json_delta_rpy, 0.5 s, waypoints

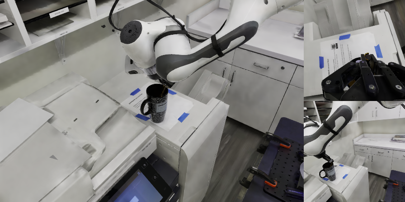R 607 91 185, 1 -55 -83, -96 23 -16, 16. Camera 220 717 744, 44 -60 -66, -82 -58 -2

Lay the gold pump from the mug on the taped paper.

{"arm": {"position": {"x": 7.5, "y": -64.2, "z": 134.1}, "rotation": {"roll": 18.5, "pitch": 2.4, "yaw": 9.1}, "grip": 0.00}}
